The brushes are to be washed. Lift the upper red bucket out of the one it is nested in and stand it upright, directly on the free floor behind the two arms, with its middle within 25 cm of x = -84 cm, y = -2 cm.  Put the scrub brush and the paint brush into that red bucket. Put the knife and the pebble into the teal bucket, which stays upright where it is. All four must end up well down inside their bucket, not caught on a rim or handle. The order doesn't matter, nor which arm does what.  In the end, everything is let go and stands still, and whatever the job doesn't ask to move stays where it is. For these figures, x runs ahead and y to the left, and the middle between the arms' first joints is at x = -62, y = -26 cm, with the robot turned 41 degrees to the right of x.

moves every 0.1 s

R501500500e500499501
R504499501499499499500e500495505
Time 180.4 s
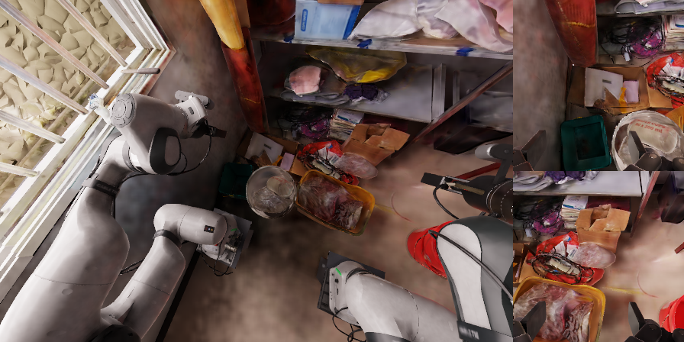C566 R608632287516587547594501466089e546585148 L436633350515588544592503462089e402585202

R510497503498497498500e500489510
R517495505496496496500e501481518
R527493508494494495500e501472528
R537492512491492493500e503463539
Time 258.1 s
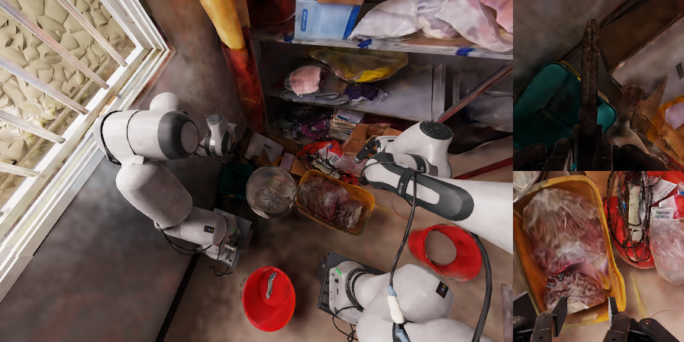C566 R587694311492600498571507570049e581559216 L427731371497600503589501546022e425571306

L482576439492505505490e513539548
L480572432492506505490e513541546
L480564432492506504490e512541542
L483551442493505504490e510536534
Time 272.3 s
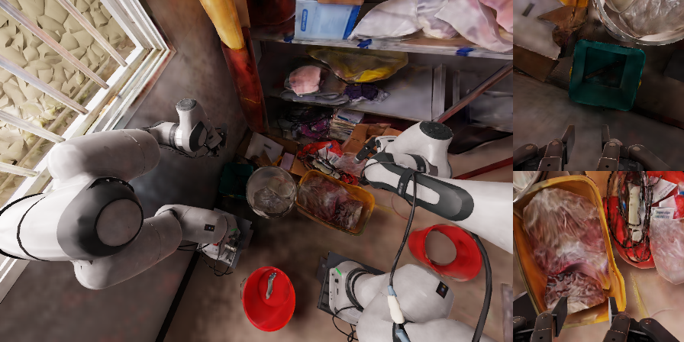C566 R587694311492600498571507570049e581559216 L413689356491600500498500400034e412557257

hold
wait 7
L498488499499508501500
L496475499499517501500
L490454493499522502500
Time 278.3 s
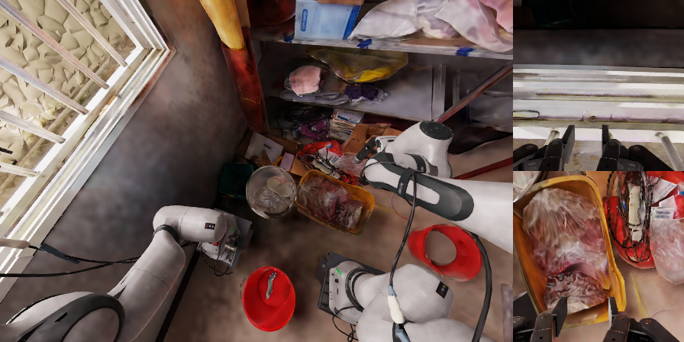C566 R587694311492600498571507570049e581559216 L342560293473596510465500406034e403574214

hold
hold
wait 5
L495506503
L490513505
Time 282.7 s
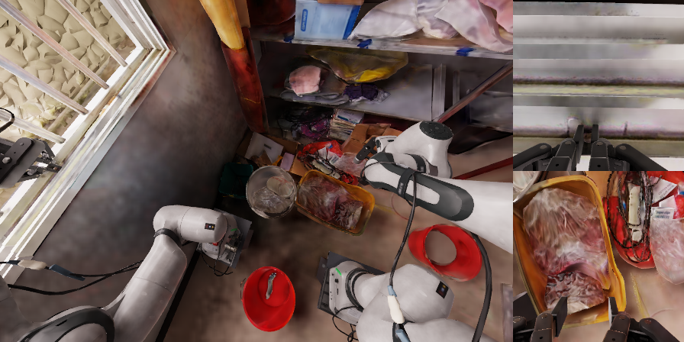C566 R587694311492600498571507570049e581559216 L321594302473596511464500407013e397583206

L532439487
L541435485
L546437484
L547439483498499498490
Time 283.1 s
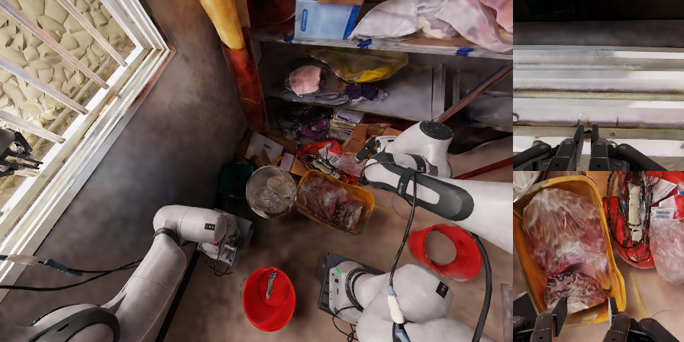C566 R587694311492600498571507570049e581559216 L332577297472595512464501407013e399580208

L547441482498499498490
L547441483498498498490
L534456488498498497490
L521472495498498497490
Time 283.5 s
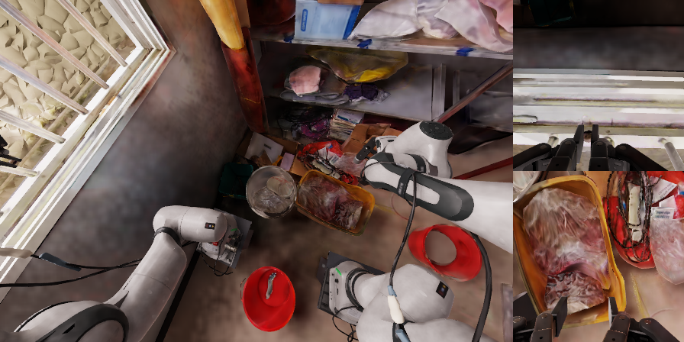C566 R587694311492600498571507570049e581559216 L344563292471595512464501407013e403577210

L510485500498499497490
L506492501498499497490
L505494501498500497490
L505494500498500497490
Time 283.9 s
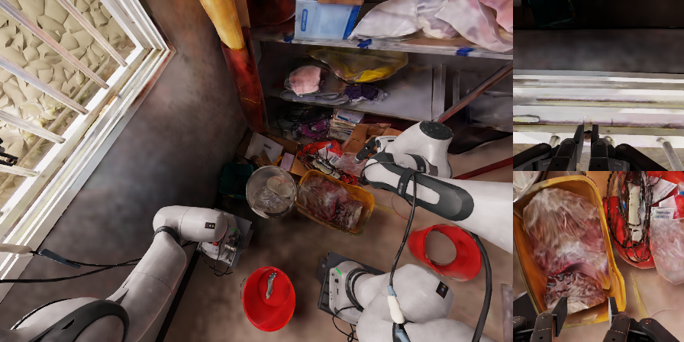C566 R587694311492600498571507570049e581559216 L345562292472595511465500406013e404575212

L503495500499500497490
L501496500
L500498499
hold
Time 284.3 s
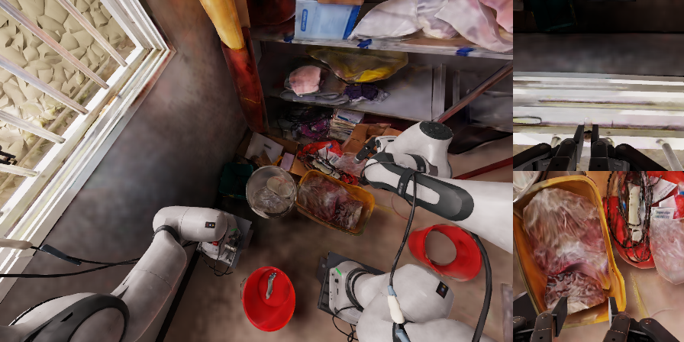C566 R587694311492600498571507570049e581559216 L346560292474596510465500406013e405573214

hold
hold
hold
L504503509e500500500
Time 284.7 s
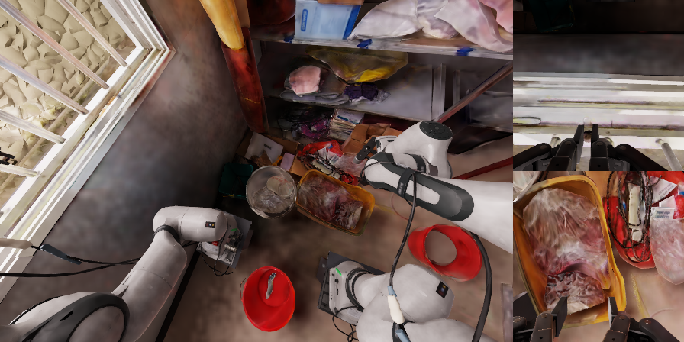C566 R587694311492600498571507570049e581559216 L346560292475596510465500406013e405573215

L517508532500501502490e503497504
L536519565500501504490e508492510
L559536601501500506490e513487516
L549534585500499506490e512489514
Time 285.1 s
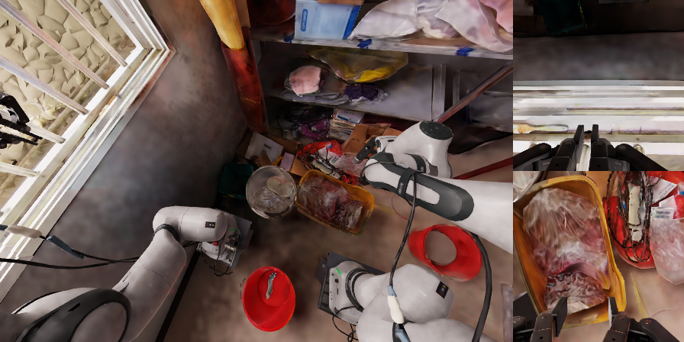C566 R587694311492600498571507570049e581559216 L357564309474596511461501408013e407571218

L563555595499498505490e515487518
L580578601500497502490e518487520
L564566575502497501490e515492511
L578589573500495500490e518491514
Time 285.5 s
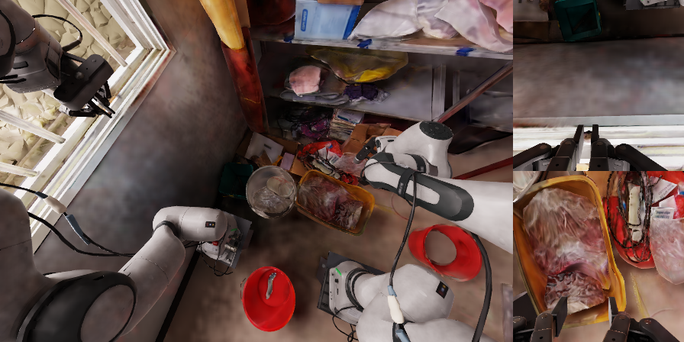C566 R587694311492600498571507570049e581559216 L378583338473596509461498408013e411566226

L587610565500492498490e520491516
L569588544502493498490e516496508
L573605534500490497490e516495510
L571611521500488496490e516495511
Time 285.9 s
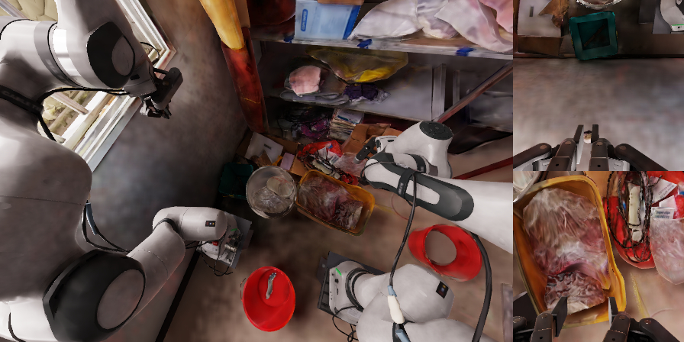C566 R587694311492600498571507570049e581559216 L399607353476597505466497406013e414563232

L552585511501490497490e512498504
L548587502500489498490e512498505
L540576496500489498490e511499503
L532561493501490498490e510500499
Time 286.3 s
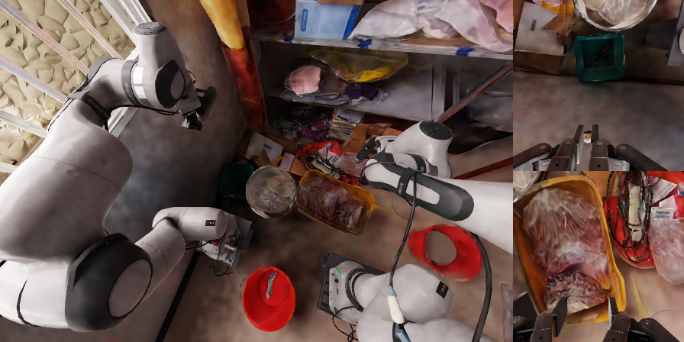C566 R587694311492600498571507570049e581559216 L417637356482598499475495403013e418561237

L519540493502493500490e507502495
L508520494503495501490
L503507496504496501490
L502503496504497501490
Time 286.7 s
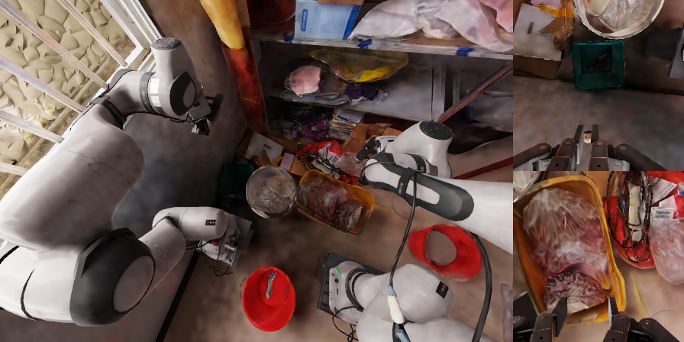C566 R587694311492600498571507570049e581559216 L420643356483599497479494402013e419560239

L503502496504498501490
L503502496504498502490
L503502495503499502490
L501502495
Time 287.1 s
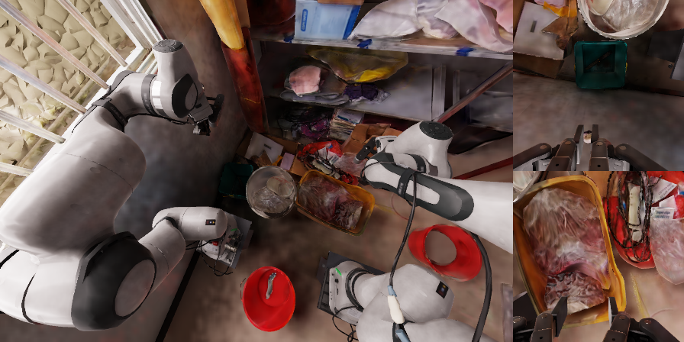C566 R587694311492600498571507570049e581559216 L421644356482598499480496402013e419561237

L499501496
L498500498
hold
hold
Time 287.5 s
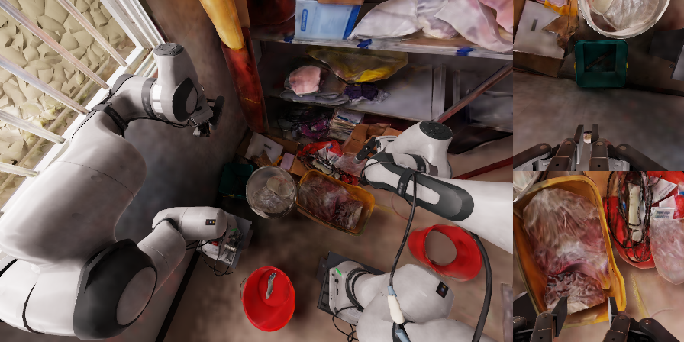C566 R587694311492600498571507570049e581559216 L420644354482598501481497402013e419561235

L499500502
L500500502
L500500502
L500500502
L500500502
L499500502
L499500502
L500500502
L500499502
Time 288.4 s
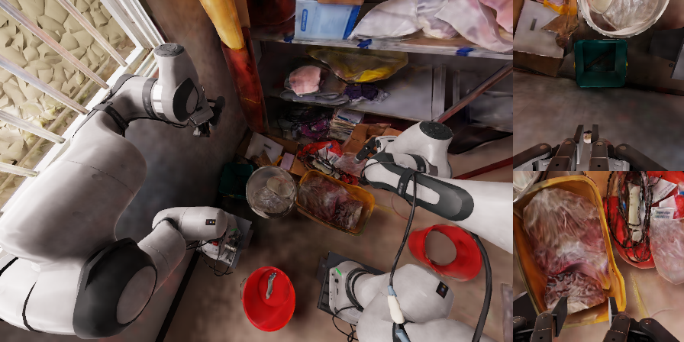C566 R587694311492600498571507570049e581559216 L420644354481598500480496402013e419561236

L500499502
L500498502
L500498501
hold
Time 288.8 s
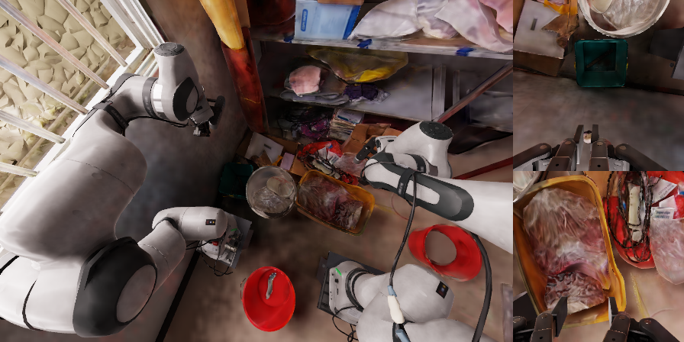C566 R587694311492600498571507570049e581559216 L420644355481598500480497402013e419561236

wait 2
L500502501500499499490e500499502
L501509505500497499490e500498508
L502520513501493498490e500495517
L503535521502489496490e499492529
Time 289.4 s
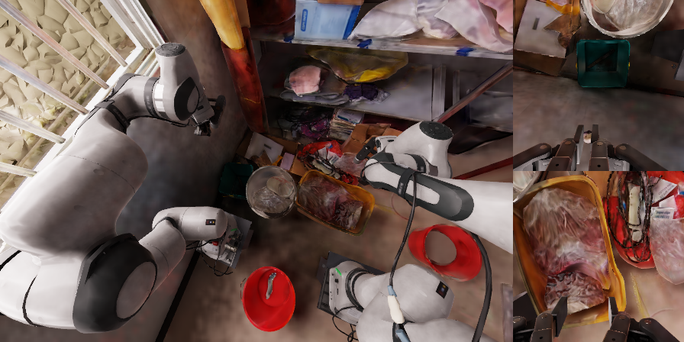C566 R587694311492600498571507570049e581559216 L421646357482598501483498402013e419560239

L503551528502484495490e499490542
L503566531502480493490e499489553
L503579531501475492490e499490563
L504590529501471491490e498493571
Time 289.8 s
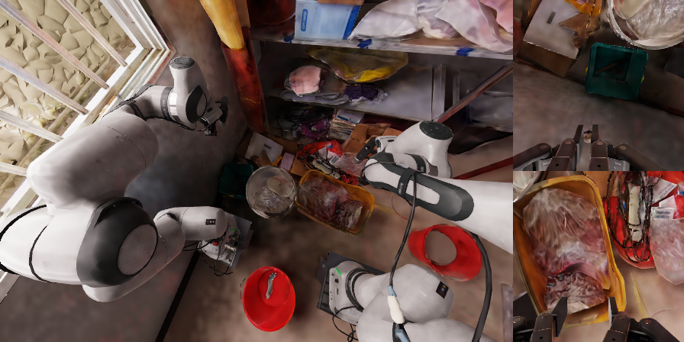C566 R587694311492600498571507570049e581559216 L421663367486599501501501400013e419558253

L503598526501468491490e497498578
L502605520502465491490e496504582
L500609512502462491490e495510585
L498612503501460492490e494517586
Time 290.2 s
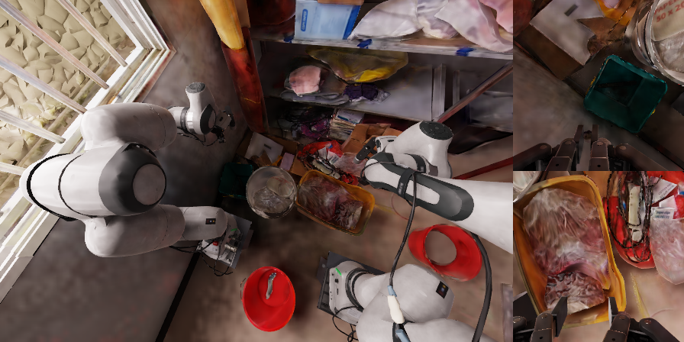C566 R587694311492600498571507570049e581559216 L421693374494600500533502406013e418559277

L496611494501458493490e494525586
L494609485500458494490e493531584
L492605476500457495490e493538580
L489599468500458496490e492543575
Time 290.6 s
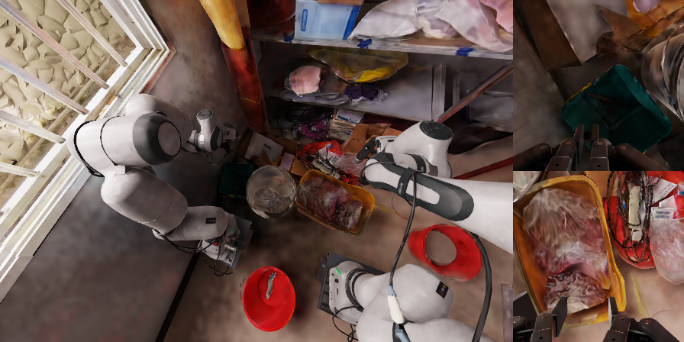C566 R587694311492600498571507570049e581559216 L419725370500600499567500426013e416567301

L486591462501459497490e492546568
L485582458501461499490e492548561
L484571455501463500490e493547552
L485560456500467501490e494545544
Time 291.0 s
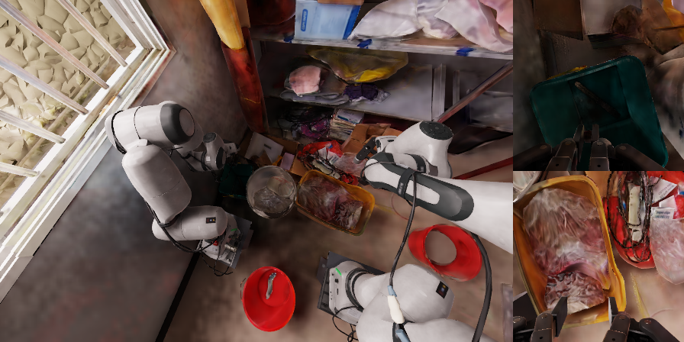C566 R587694311492600498571507570049e581559216 L416748360501600500588499452013e414580319

L486548458501471501490e494540535
L488537463501476501490e494534527
L490525470501481501490e495526519
L491514478501486501490e496515511
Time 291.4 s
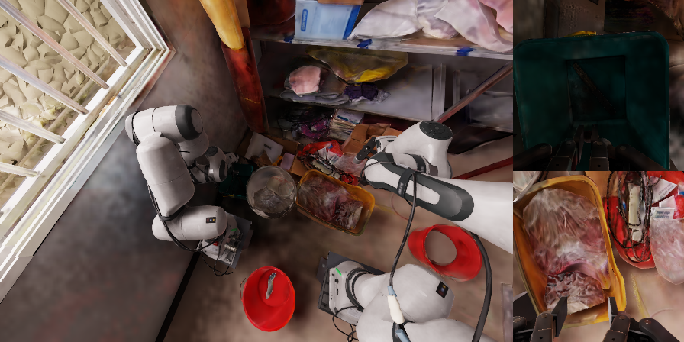C566 R587694311492600498571507570049e581559216 L413763349501600499596499474013e413592329

L494504487501490501490e498506504
L496497493501493501490
L497494497501495501490
L497493498502496501490
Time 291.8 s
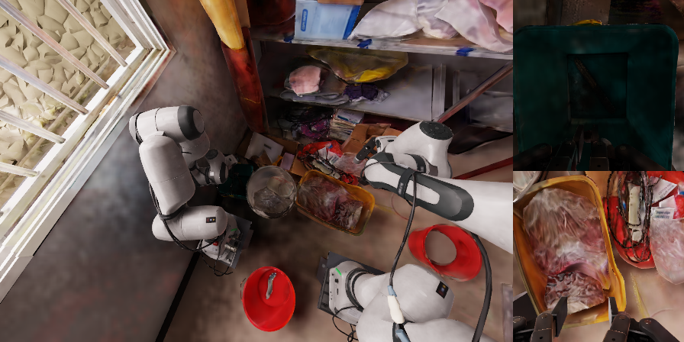C566 R587694311492600498571507570049e581559216 L412766347500600499598499479013e413595331

L498493498502496501490
L498493497501496500490
L499493495
L500494496
